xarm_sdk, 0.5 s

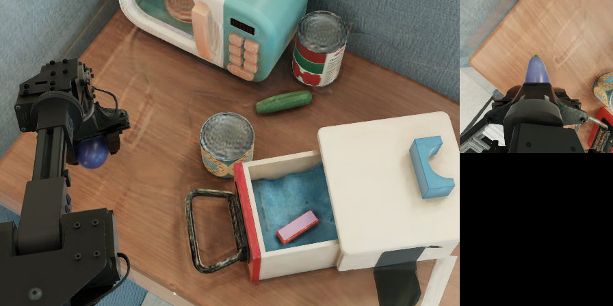R 233 208 73, 1 0 -100, 77 -64 0, 37. Camera 4 -131 853, 36 23 -90, 54 -84 0
arm.set_servo_cartesian([233.3, 208.0, 73.5, 179.8, -0.4, 50.1])
arm.set_gripper_position(630)

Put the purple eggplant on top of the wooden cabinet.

arm.set_servo_cartesian([261.7, 138.7, 107.8, 179.4, -1.1, 47.3])
arm.set_gripper_position(0)
